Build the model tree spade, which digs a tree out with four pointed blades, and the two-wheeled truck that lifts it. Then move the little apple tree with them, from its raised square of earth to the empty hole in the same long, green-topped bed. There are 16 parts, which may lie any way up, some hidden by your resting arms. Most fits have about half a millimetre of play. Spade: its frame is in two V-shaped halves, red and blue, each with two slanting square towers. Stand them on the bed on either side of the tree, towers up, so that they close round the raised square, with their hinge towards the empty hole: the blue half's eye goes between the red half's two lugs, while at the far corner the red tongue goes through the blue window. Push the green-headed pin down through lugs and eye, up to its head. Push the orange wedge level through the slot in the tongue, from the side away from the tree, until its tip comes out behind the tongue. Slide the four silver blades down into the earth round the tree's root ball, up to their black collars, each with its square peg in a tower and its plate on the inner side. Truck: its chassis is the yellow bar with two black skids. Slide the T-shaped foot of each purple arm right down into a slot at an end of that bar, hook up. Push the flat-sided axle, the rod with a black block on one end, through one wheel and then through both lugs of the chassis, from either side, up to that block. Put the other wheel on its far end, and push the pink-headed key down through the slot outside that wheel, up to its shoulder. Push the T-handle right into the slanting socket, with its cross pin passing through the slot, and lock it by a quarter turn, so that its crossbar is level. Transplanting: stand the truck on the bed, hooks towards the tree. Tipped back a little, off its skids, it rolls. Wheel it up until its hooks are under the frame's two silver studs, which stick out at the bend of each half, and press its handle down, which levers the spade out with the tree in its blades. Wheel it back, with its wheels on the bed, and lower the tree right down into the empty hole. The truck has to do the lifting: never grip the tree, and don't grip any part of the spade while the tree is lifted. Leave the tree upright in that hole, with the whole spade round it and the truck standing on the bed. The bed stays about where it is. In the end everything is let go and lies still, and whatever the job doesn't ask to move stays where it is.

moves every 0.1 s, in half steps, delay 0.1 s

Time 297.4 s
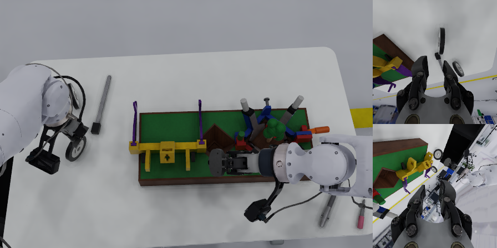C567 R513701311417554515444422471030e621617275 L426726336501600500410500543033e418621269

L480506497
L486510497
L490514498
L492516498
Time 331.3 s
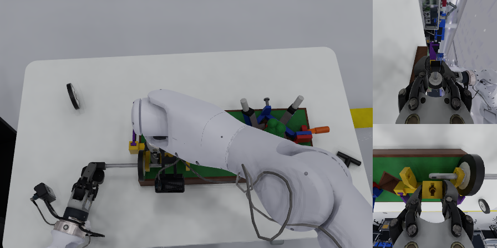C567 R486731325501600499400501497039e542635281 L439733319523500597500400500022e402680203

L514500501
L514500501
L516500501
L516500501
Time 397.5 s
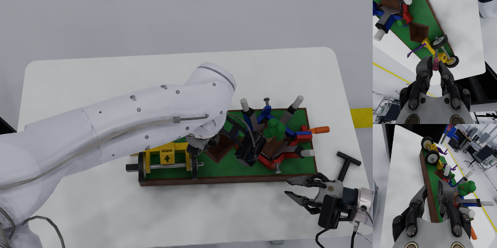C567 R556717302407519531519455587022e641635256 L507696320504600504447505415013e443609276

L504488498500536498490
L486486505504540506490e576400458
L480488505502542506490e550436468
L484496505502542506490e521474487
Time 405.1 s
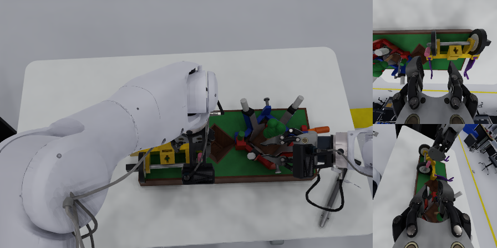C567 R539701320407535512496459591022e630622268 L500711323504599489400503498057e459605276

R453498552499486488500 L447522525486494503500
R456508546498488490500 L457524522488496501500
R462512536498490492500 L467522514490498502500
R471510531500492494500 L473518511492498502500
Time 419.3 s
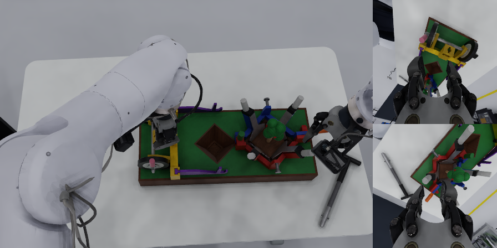C567 R574711325462592491428477566036e615603272 L483708328492598483457512589051e455609277

R559538481505490480500 L495486486494478494500
R559540483507492480500e492494502 L495484484492478494500
R555542485507490480500e490496504 L499486484492478494500
R559546483505490478500 L497486486492478494500
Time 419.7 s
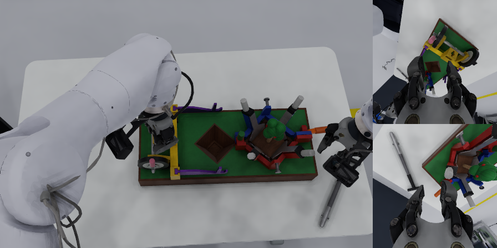C567 R586719322476597494421484559036e615602272 L483705324499597477443518580051e451607276

R535530488503494488500 L498490492496488496500
R533532486503494488500 L498492492496488496500
R543544488507492484500 L501490488492480496500
R551554480505492482500 L497488486492478496500
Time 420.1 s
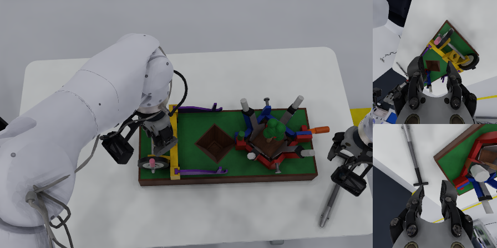C567 R595726321488599497416491554036e614603273 L483704322505596473435524572051e448607276

R531534485500494490500 L498492494496486496500
R525538487500494492500 L500490492494486496500
R532552492505494488500 L503488488490478494500
R537556486503496488500 L501488488490478494500
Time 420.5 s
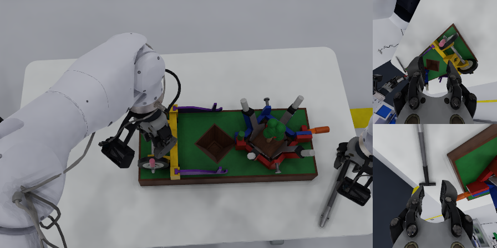C567 R602735319496600500413497550036e614606275 L483702320512595470427529562051e445607275

R522550491500496492500 L501488486488476491500e488494495
R512546497e485530521 L505486484486472489500e486494493
R504528498 L499486486484468491500
R504510496 L503484486482468491500
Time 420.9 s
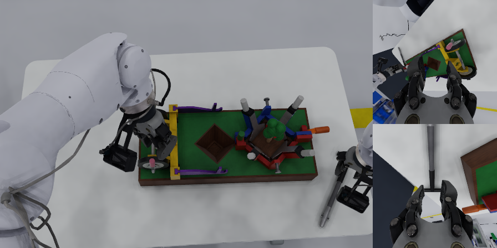C567 R606744317501600500412501548036e612612279 L484699318525590465419539543051e441606274

L505484488482470489500
L506486490483470487500
L508484492481470487500
L510484492481472487500
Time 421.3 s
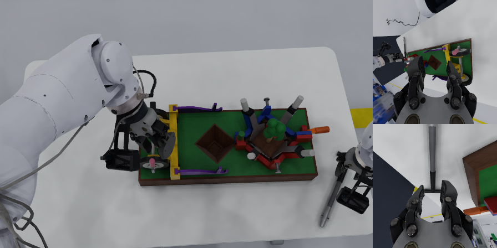C567 R606745317501600500412501548036e612613279 L485696315540583461415550518051e436608273

L510484498481472487500
L510482500481472485500
L510482504481474483500
L510482506481474483500
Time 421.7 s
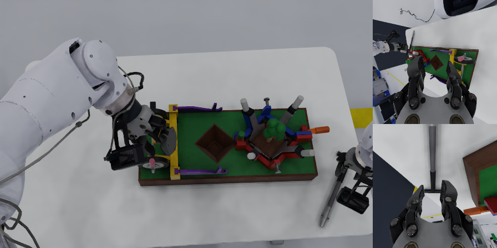C567 R606745317501600500412501548036e612613279 L487693315556572459419559493051e431611273

L510482508481474483500
L508482510481476483500
L504490508488486489500
L502492508490488490500
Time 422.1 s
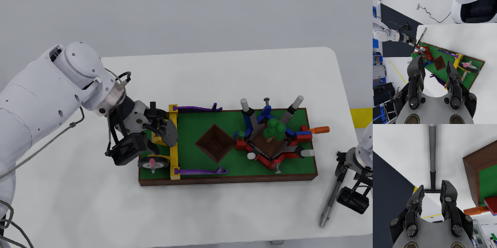C567 R606745317501600500412501548036e612613279 L489690317570560461429565472051e427615273

L503488512487484487500
L499492512487484487500
L501494512489486487500
L501496512489486487500e480532497
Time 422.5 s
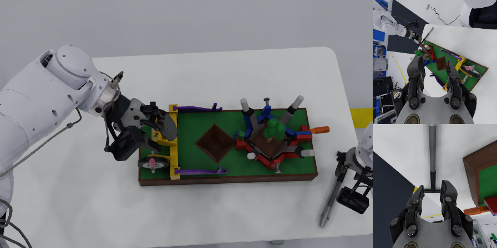C567 R606745317501600500412501548036e612613279 L489688319578551464438567460051e425619273

L500498508492490492500e484524497
L500498504498496496500
L502496502
L500496502
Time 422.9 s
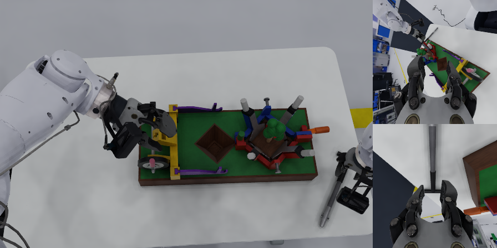C567 R606745317501600500412501548036e612613279 L489688320582546466443568454051e423622272

L500496502
L500496502
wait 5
R500506500
R500512500
R500512502
R500510504
R500512504
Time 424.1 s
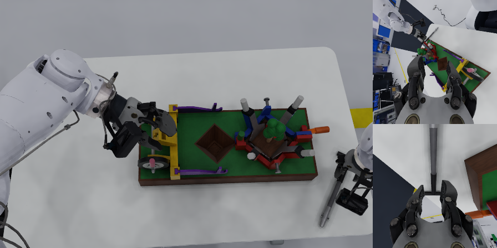C567 R607747317501600500412501548036e612614280 L489688320582546466443568454051e423622272

R498510504
R498512504
R500512504
R500510502
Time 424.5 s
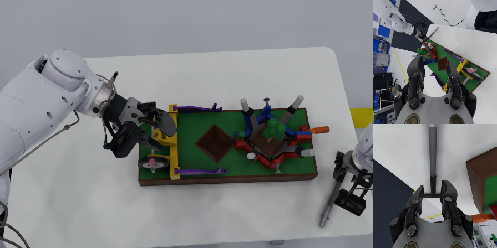C567 R607750317501600500412501548036e611616281 L489688320582546466443568454051e423622272

R500510504
R498512504
R500512504
R498512504
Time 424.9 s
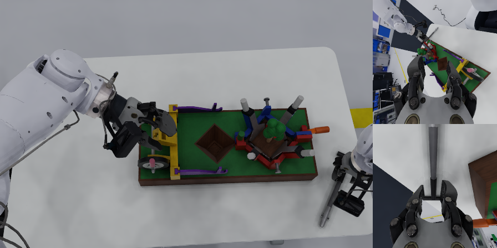C567 R607752317501600500412501548036e611618281 L489688320582546466443568454051e423622272

R500512504
R498510504
R500510504
R500512504
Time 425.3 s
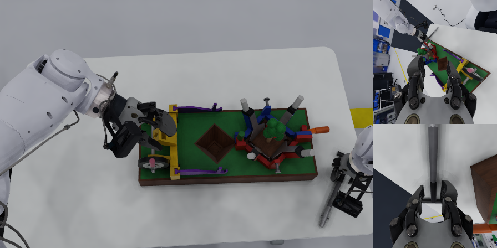C567 R607754317501600500412501548036e611620282 L489688320582546466443568454051e423622272

R500510504
R498504504
R500500500
R500500500
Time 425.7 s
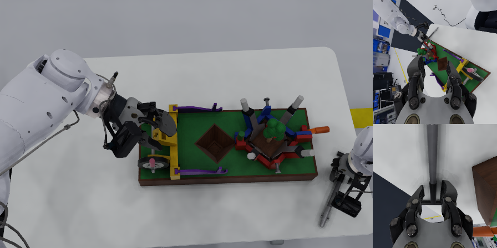C567 R607756317502600500412501548036e611622283 L489688320582546466443568454051e423622272

R500498500
hold
hold
R502498502500500500464
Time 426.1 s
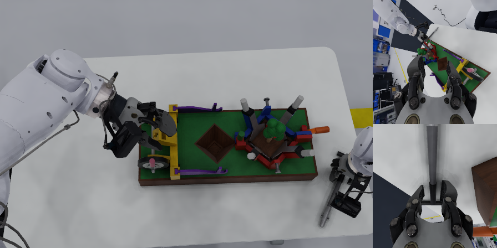C567 R606756317501600500412501548036e611622283 L489688320582546466443568454051e423622272

R502498502500500500464
R502498502500500500477
R502500502500500500486
R500500502500500500486
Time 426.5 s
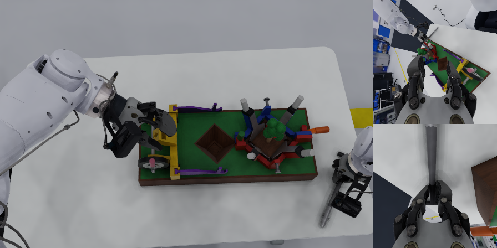C567 R607756317501600500412501548014e611621282 L489688320582546466443568454051e423622272

R500500500500500500486
hold
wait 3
R500486500 L510504498500502502485
R498472500 L518510497498504504485
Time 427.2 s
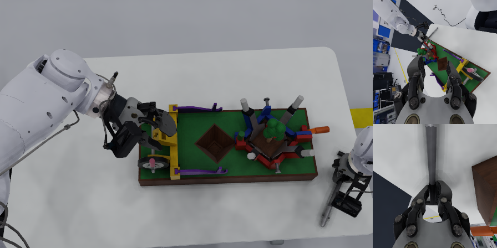C567 R607755317501600500412501548014e611621282 L489688320582546466443568454048e423622272

R492450502500498502490 L526514491498504504491
R486434499500496504490 L527518489
R490452502 L518512491
R484454501502494504490 L508506492
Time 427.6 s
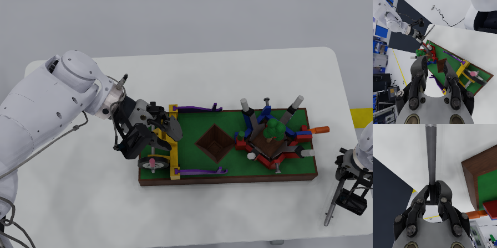C567 R605746317500600500411500546014e612613279 L494690319581547465441567454036e425622273

R474444495500488506490 L502504496
R466432498502486508490 L502502498
R480458501502492506490 Le492510498
R476460499500492506490 Le490510498
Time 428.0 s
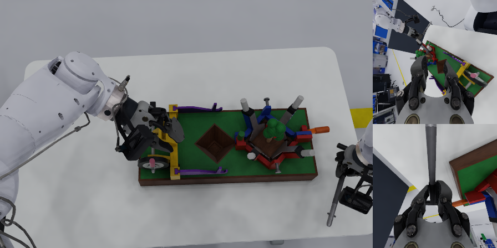C567 R600735316495600500408496540014e612605275 L494691319581547464441566454036e425623274

R466450494500488508490e489460483
R456438500501484512490
R474458499500490506490
R474460499502490506490
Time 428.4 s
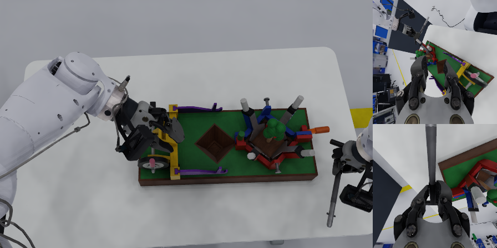C567 R593726315489599499406490532014e611598272 L494691319581547465441567454036e425624273

R460450494500484510490
R452442496499482512490
R468460500502490508490
R466462498502488508490
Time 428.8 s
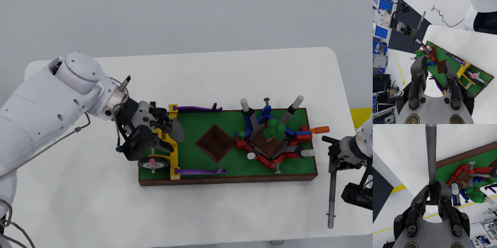C567 R586716314483598497404484523014e611593268 L494691319581547464441567454036e425624273

R454454494499482512490
R446446495501480514490
R466464498502488508490
R462466498502488508490e488484491
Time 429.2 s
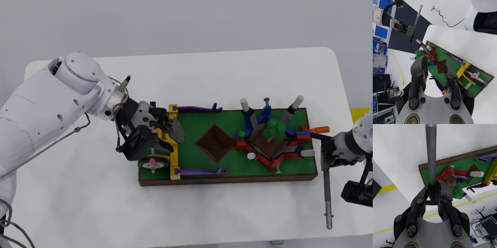C567 R578708313475597494404476512014e610589265 L494691319581547464441567454036e424624273

R450460494499482512490 Le492508498
R442452493499478514490 Le492510498
R440456495501478516490
R438456497501478516490
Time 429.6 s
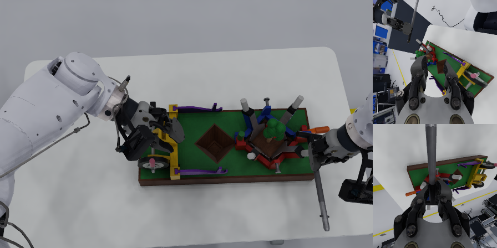C567 R567700311467594490406467500014e609587263 L494691319581547464441567454036e424625273

R444462495501480514490
R442468497501478514490
R436470495501476516490
R446476495501480514490
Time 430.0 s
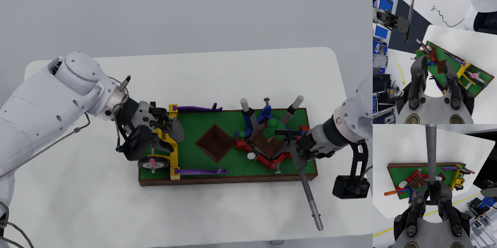C567 R555692310459590484411457485014e608586263 L494691319581547464441567454036e424625273

R444482493499480514490
R434484491499476516490e475508523
R444488493499480514490e475506519
R446496493499480514490
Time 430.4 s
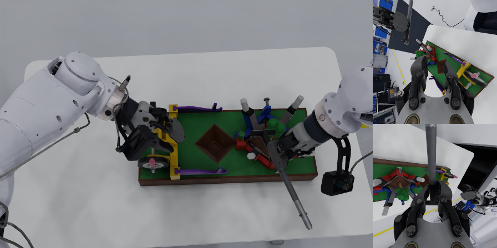C567 R543688308452585477420447472014e605588267 L494691319581547464441567454036e423625273

R434498491499476516490
R446500491499482512490
R446506493499482514490
R436510491499476518490
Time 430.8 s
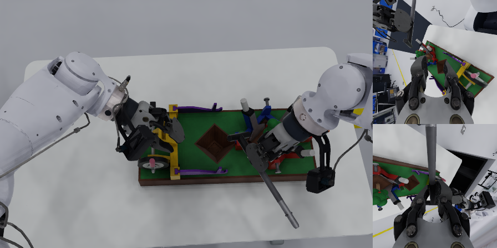C567 R532688306447579470431439461014e601591272 L494691319581547464441567454036e423625273

R446510489499480512490
R452518492500484510490
R452524494499482512490
R456524494497484512490 Le492508498
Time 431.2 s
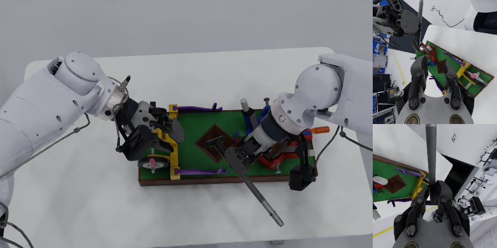C567 R521690305445574462444433452014e596597278 L494691319581547464441567454036e423625273

R466518494498488508490 Le492510498
R474518497500490506490
R478518497500492506490
R484516497500496504490
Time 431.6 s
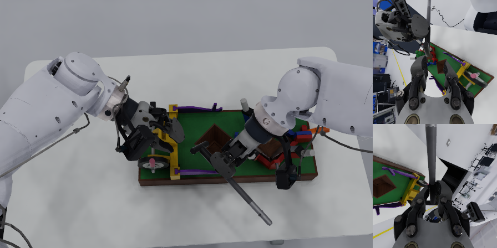C567 R515694304444570456452429448014e592602282 L494691319581547464441567454036e423626273

R486512497500496502490e482506507
R486510497500496502490
R488512499500496502490
R490512500500496504490
